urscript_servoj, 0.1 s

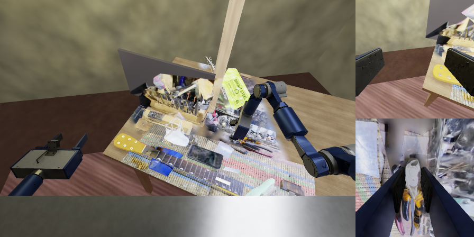R joints -53 81 74 -58 17 92 -57, 565 -300 34, 0 -1 -100, 91 -42 1, 21. L joints -43 -88 109 -145 33 34 -20, 444 392 210, 92 -1 -38, -1 -100 -2, 86. Torso joints 692. Base. Camera 116 -1 761, 61 0 -79, 0 -100 0
servoj([-0.9233, 1.4059, 1.2893, -1.0119, 0.2896, 1.6126, -0.9957]) # right
rq_move(193) # right
servoj([-0.7586, -1.5434, 1.9017, -2.5224, 0.5763, 0.5873, -0.3561]) # left
rq_move(0) # left
set_torso([0.692])
set_base([0.000, 0.000, 0.0000])

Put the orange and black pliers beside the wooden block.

servoj([-0.9188, 1.3962, 1.2891, -1.0678, 0.3004, 1.6707, -0.9886]) # right
rq_move(255) # right
set_base([0.000, 0.000, -0.0005])
